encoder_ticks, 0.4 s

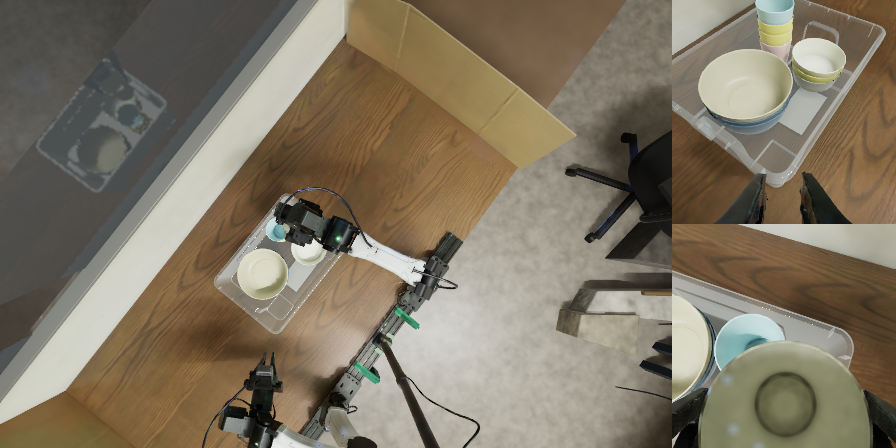R joints 12 104 105 -54 -5 -7, 469 -146 275, 57 20 -80, 32 -95 -1, 77. L joints 21 72 62 -60 59 68, 281 208 260, 48 -73 -49, -83 -55 1, 20. Camera 307 -146 1443, 5 -6 -100, -79 -61 0
2183,3232,3246,1439,1994,1971,77,2282,2867,2753,1362,2721,2816,20

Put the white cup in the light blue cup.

2187,3227,3250,1451,2003,1978,67,2282,2867,2753,1362,2721,2816,20
